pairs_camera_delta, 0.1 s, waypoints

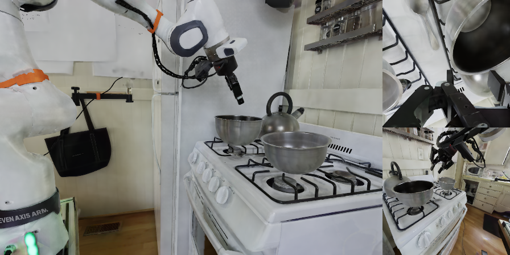R 178 -107 696, 46 76 46, -1 -52 86, 48. Camera 232, 3 -98 -17

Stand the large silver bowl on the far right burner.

position x=+9 y=+20 z=+3 rotation rx=-0.4 ry=+0.1 rz=-0.5 grip=-1
